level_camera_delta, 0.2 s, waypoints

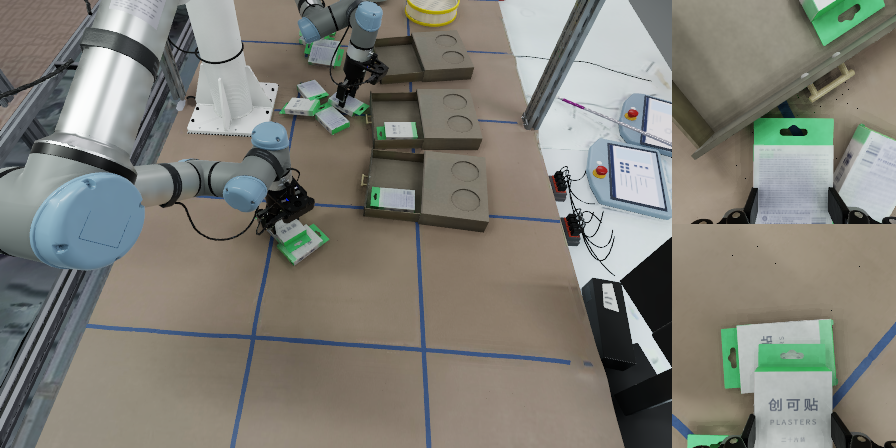R -134 945 660, 0 100 -1, -79 -1 -61, 72. L 40 954 1182, -19 98 -2, -54 -12 -84, 66. Camera 985, 0 82 57, 100 0 0

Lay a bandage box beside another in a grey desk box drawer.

R500495500500501500499 L499497501500500500499
